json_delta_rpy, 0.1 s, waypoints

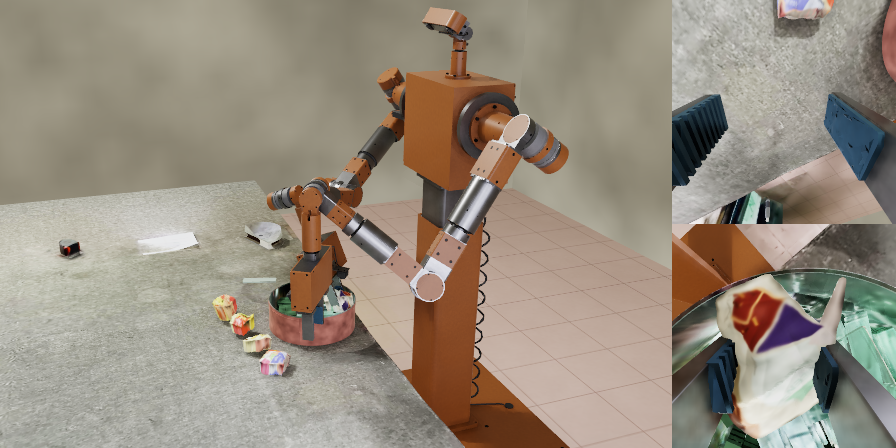R 367 114 73, -28 25 -93, 67 75 -1, 34. L 509 340 140, -1 0 -100, -57 -82 0, 65. Camera 941 1680 888, -32 -88 -34, -94 34 0

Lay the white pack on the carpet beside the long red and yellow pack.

{"right": {"position": {"x": 34.2, "y": -23.0, "z": 50.0}, "rotation": {"roll": 0.0, "pitch": 0.0, "yaw": -9.1}, "grip": 0.00}, "left": {"position": {"x": 0.9, "y": -0.5, "z": 0.2}, "rotation": {"roll": -0.1, "pitch": -0.2, "yaw": 0.0}, "grip": 0.75}}
